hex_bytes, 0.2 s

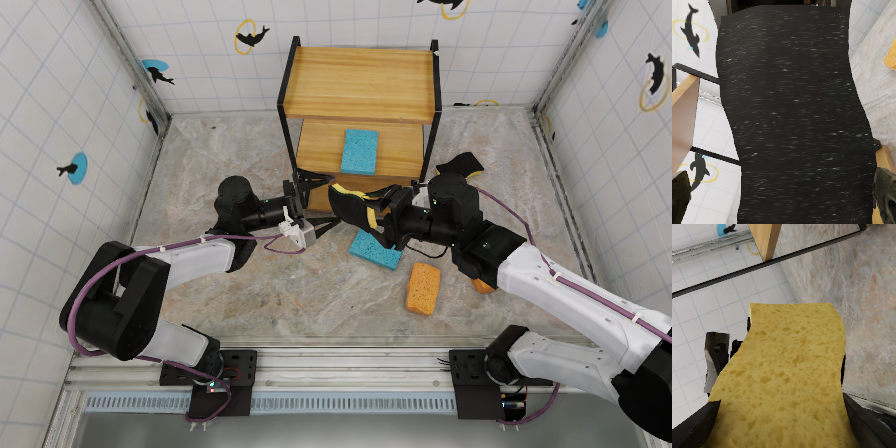R 30 603 369, -82 35 46, 16 90 -41, 56. L -31 622 405, 98 1 21, 8 91 -41, 96. Camera 845, -3 87 49, 100 4 0

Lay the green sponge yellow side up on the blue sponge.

7B781974376B8E9681D7A8067F57188897276AE002
